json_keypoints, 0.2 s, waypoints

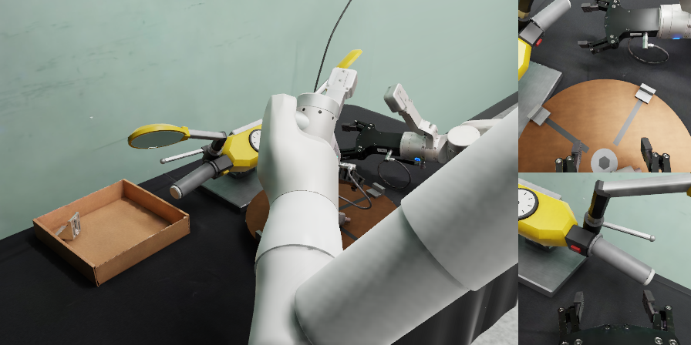R 574 -214 77, 94 31 -13, 34 -88 32, 70. L 435 -20 111, 33 -63 -70, -89 -46 0, 70. Camera -103 646 613, 64 -58 -50, -67 -74 0
{"right": {"points": [461.1, -251.2, 93.0, 558.5, -173.9, 62.3, 589.2, -253.1, 91.4]}, "left": {"points": [395.0, 55.7, 195.3, 395.2, -40.4, 110.5, 474.7, 1.3, 110.9]}}

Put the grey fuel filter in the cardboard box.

{"left": {"points": [374.5, 72.0, 194.7, 377.6, -24.4, 110.4, 455.6, 20.1, 110.2]}}
